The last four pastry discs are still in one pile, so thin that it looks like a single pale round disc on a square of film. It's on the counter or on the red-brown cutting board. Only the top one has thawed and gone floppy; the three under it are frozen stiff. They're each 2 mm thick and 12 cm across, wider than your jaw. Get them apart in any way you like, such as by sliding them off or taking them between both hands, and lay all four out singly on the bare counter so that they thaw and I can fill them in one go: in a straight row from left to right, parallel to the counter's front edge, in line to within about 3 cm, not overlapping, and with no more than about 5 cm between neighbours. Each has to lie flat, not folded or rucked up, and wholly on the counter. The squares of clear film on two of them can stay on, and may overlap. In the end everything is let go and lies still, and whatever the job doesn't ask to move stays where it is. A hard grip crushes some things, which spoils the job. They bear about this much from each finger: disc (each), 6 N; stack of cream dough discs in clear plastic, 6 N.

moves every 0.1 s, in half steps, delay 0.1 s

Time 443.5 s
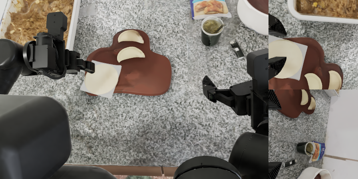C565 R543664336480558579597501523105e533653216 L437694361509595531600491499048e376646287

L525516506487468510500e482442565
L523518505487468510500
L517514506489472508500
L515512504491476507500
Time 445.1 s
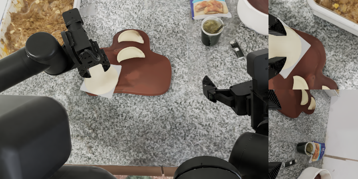C565 R543664336480558579597501523105e533653216 L445700363493598517593501537048e378630306

L487502536
L487504546e506464529
L484512553e511460531
L476516554
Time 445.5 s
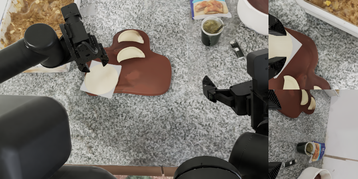C565 R543664336480558579597501523105e533653216 L443701370494598516593500537048e380626309

L485524537
L493528523
L498526510
L497520505
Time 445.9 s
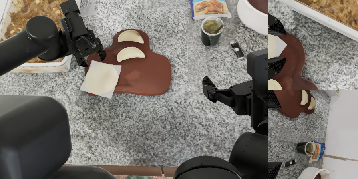C565 R543664336480558579597501523105e533653216 L440706377493598517593500537048e383624312

L500518500e505492505
L502518498e505492507
L498512500
L502508500
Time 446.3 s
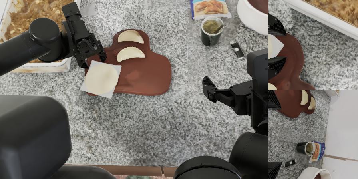C565 R543664336480558579597501523105e533653216 L440709377493598517593500537048e383623312

L502508498
L501510496
L499512496
L499514496
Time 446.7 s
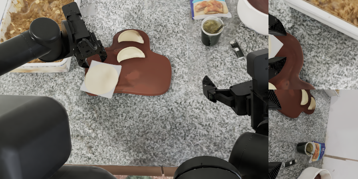C565 R543664336480558579597501523105e533653216 L440709378493598517593500537048e384623313

L499514494e503494504
L499514492e501494504
L497514492
L497514490
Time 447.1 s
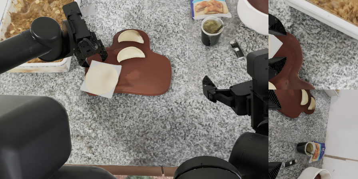C565 R543664336480558579597501523105e533653216 L440709378493598518593500537049e384621313

L497514490
L497514490
L497514490
L497514490
L497514490
L497514490
L497514490
L497514490
L497514490
L497506490
L497498490
L497500490
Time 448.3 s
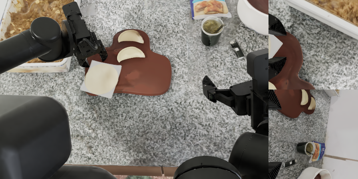C565 R543664336480558579597501523105e533653216 L440709378493598517593500537048e384621313

L501502494
L503502491
L504502487
L507504481
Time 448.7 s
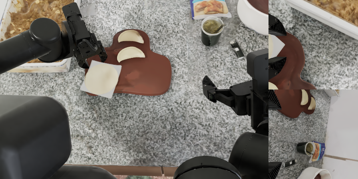C565 R543664336480558579597501523105e533653216 L440709377493598517593500537048e383621313

L510504474e492496499
L513502466e490496500
L514502459
L518504455
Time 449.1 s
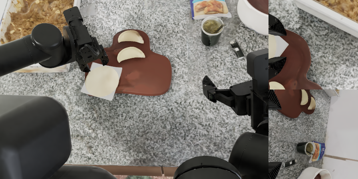C565 R543664336480558579597501523105e533653216 L442709372493598517593500538048e381621313

L519506453
L521506450
L519506449
L519504451
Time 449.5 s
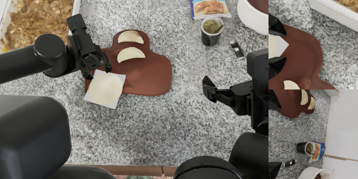C565 R543664336480558579597501523105e533653216 L445709364492598517593500538048e379623311

L519504451e496496501
L519504451e496494503
L517504451
L518502455
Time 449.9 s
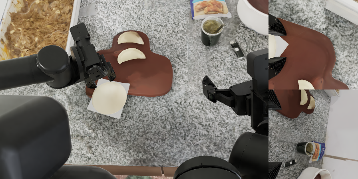C565 R543664336480558579597501523105e533653216 L449709356493598517593500538048e378624310

L517504453
L518506455
L516506457e505492507
L515504465e506484511
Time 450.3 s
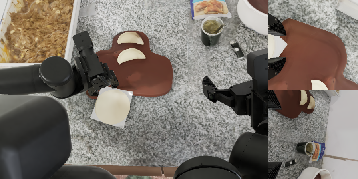C565 R543664336480558579597501523105e533653216 L451709348493598517592500538048e378625309

L512502472
L509502480
L508504483
L504504487e505488509
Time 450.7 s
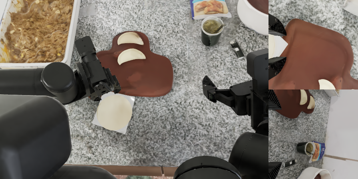C565 R543664336480558579597501523105e533653216 L453709344492598517593500538048e379623311

L504504489e505488509
L503502491
L503502491
L503504491
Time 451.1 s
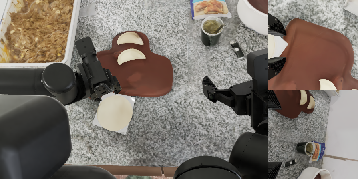C565 R543664336480558579597501523105e533653216 L453709344493598517593500537048e379622312

L503504491
L503502493
L501502494
L501502494
L501502496
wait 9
R490504500498496498472 L496498501
R478506499497490494472 L497492505
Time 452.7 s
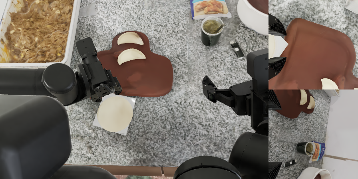C565 R543664336480558579597501524104e534653216 L454709343493598517593500537048e380621312

R457512496495482491476 L495480505
R441516495492476487488 L497470509e496468517
R422522493489466483500 L488448512502498498519e482454517
R410528491487462480500e583470528 L474432514504498499519
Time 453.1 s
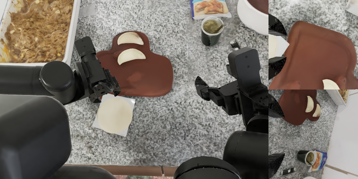C565 R534667336474563573593496537078e541650217 L453706342493599515593501537050e377618313

R405532490485460478500 L438430515504498499534
R402528491487458480500 L413428515504498497525
R406528492487458480500 L392438518504498499536
R405530490487460480500 L391446516504498499525e405438458
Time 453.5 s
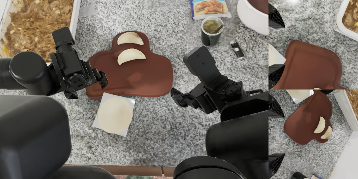C565 R515673334466575557578488561077e557645227 L439695342492599515593502537084e364609310

R410530491487460480500 L385456517504498499517e407440449
R410532491487460482500 L381460518504498499507
R414532495489460479500 L379466516
R414534493489458477500 L381468518
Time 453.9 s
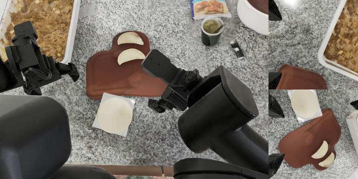C565 R497680331464584540556486582077e564640250 L415687344493599515593501537106e346599299

R416536492489460477500 L379472518
R420538494489462477500 L377474518
R420538496488462475500 L393478516
R421536500488462473500e438428655 L414480517
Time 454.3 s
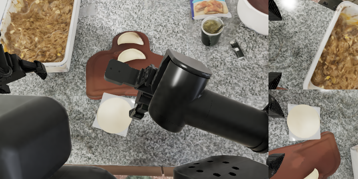C565 R480689328466592521528489595077e561633276 L392684345493599515593501537106e334594285

R426536503490462475500e423432635 L444484515
R428538507492462477500 L464486516
R443542496491466479500 L484488515
R449538498491470483500 L490490516
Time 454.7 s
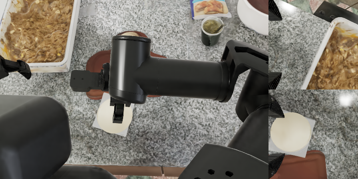C565 R464697326477597505500495600077e547622300 L382682345493599514593501537106e331592279

R466530501494480487500 L496490513
R476524502497484490500 L496490513
R486516502499490494500e471476521 L496490513
R494510503501494496500e480478517 L496490513
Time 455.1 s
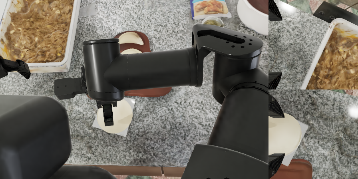C565 R456702325485599497486501599077e535616308 L382682345493599515593501537106e331592278

R499502506 L497494509
L499496504
hold
hold
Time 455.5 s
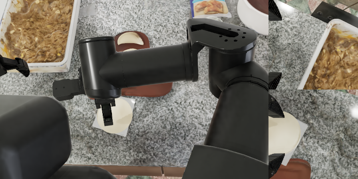C565 R456703326486599498484500599077e533614310 L381681347493598516593501538106e331591278

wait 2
R485500494
R470502490
R449510483
R438520481
R449532481
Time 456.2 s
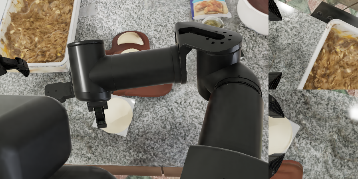C565 R449704324486599498483500599077e527616311 L381681347493598516593501538106e331591278

R468538489
R487536496e480508499
R493530495e488502500
R501520504
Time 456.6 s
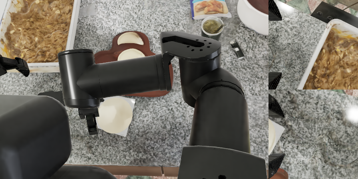C565 R443711322486599497484500599077e520620310 L381681347493598516593501538106e331591278

R502518500
R502514500
R500510498
R500508500
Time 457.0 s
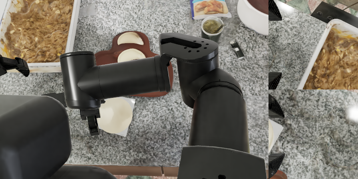C565 R443714322486599498484500599077e520621310 L381681347493598516593501538106e331591278

R500508500
R500508500
R500508500
R500504500e497492505
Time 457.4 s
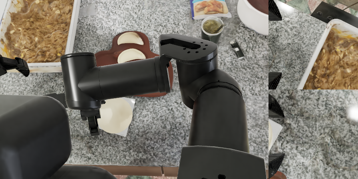C565 R443715322486599498484500599077e520621309 L381681347493598516593501538106e331591278

Re497492505
hold
hold
hold
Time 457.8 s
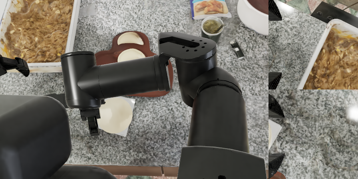C565 R442715322486599497484500599078e519620310 L381681347493598516593501538106e331591278

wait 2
R502504500
R502504500
R502506500
R502508500
R502506500
R502506498
R502506498
R502506498
R502506498
R502506498
R502506498
R502506498
R502506498
R502506498
R502506498
R502506498
R502506498
R502502498
R502498498
R504498497
R504500499
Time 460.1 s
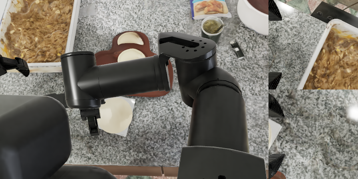C565 R442715322486599498484500599079e519620310 L381681347493598516593501538106e331591278

R508500501498502498500
R512500502
R521500503500506500500
R525500504500510500500
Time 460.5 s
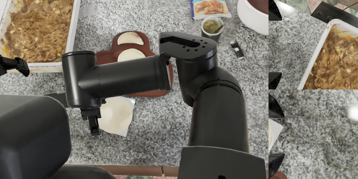C565 R444715322486599498484500599078e520620310 L381681347493598516593501538106e331591278

R528500498498514500500
R529500494498518500500
R531502489498518498500e525512490
R530502485498516500500e525508490
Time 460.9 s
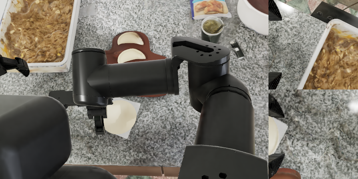C565 R449715323486599500495499600078e525623307 L381681347493598516593501538106e331591278

R531502489498514498500
R529502492498512498500
R521502491498508500500
R519502491
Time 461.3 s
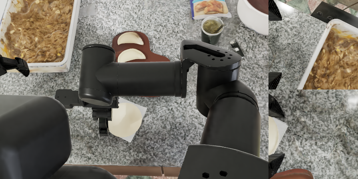C565 R453715322485599501503499600078e529625306 L381681347493598516593501538106e331591278

R515502492e507482509
R511502492e504476514
R510502499
R508502501
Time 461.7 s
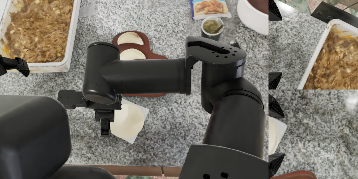C565 R454715321485599501504500600078e531623306 L381681347493598516593501538106e331591278

R506500501
R506500501
R506500501
R504500499
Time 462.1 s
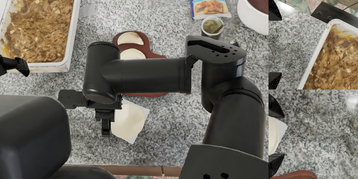C565 R455715321485599501504500600078e531623307 L381681347493598516593501538106e331591278

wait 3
R500498500
R498494500
R504494499
R506494499e508478511
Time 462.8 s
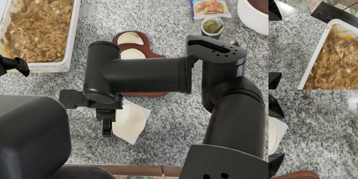C565 R456715321486599500505500600078e531622307 L381681347493598516593501538106e331591278

R512496500e514472512
R521498505
R521498503
R516498500
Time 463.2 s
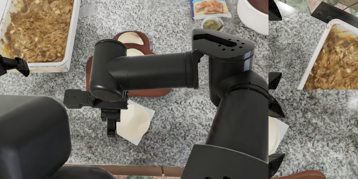C565 R460715321486599500505500600078e534619308 L381681347493598516593501538106e331591278

R506498501
Re499488506
R494498501e497490507
R494496501
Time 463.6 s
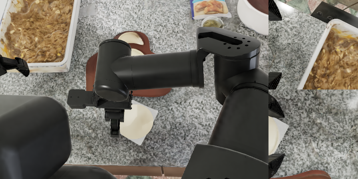C565 R462715321486599500505500600078e536617308 L381681347493598516593501538106e331591278

R494498501
R494496501
R494496501
R494498501
R494498501
R496498501
hold
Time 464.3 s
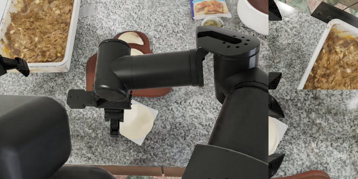C565 R462715321486599500505500600077e536617308 L381681347493598516593501538106e331591278

hold
hold
hold
R498498500
R496498501
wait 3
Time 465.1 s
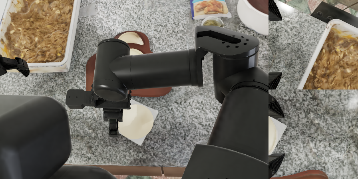C565 R461715321485599501504500600077e536617308 L381681347493598516593501538106e331591278

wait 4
R508500501
R516500500
R522500499
R522502497
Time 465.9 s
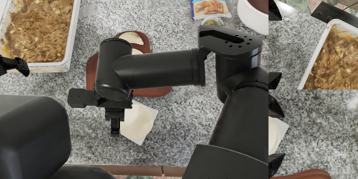C565 R463714321486599500505500600077e537616308 L381681347493598516593501538106e331591278

R514502498e507486505
R508504499e501488506
R506504499
R504502499
